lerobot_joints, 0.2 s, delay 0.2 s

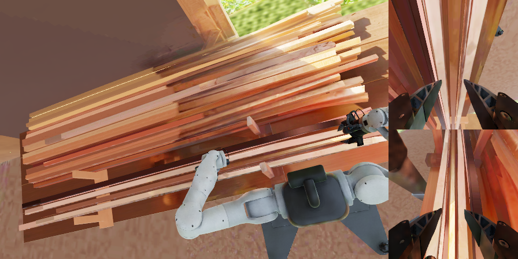R joints -139 -20 129 -131 19 20 71, 231 -209 162, 0 56 -83, 100 1 1, 48. L joints 80 26 -55 -129 -3 34 -60, 233 447 160, 0 34 -94, -100 0 0, 48. Camera 1 5 1708, 28 29 -92, -20 -92 -35
{"right_j1.pos": -139.2, "right_j2.pos": -20.4, "right_j3.pos": 128.5, "right_j4.pos": -131.3, "right_j5.pos": 19.0, "right_j6.pos": 19.8, "right_j7.pos": 71.2, "right_grip.pos": 60, "left_j1.pos": 80.2, "left_j2.pos": 26.3, "left_j3.pos": -54.7, "left_j4.pos": -129.4, "left_j5.pos": -3.4, "left_j6.pos": 33.5, "left_j7.pos": -59.7, "left_grip.pos": 60}

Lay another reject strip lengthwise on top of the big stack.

{"right_j1.pos": -143.0, "right_j2.pos": -19.2, "right_j3.pos": 129.2, "right_j4.pos": -130.9, "right_j5.pos": 19.5, "right_j6.pos": 18.3, "right_j7.pos": 68.3, "right_grip.pos": 60, "left_j1.pos": 80.4, "left_j2.pos": 25.9, "left_j3.pos": -54.1, "left_j4.pos": -129.4, "left_j5.pos": -3.1, "left_j6.pos": 33.8, "left_j7.pos": -59.1, "left_grip.pos": 60}
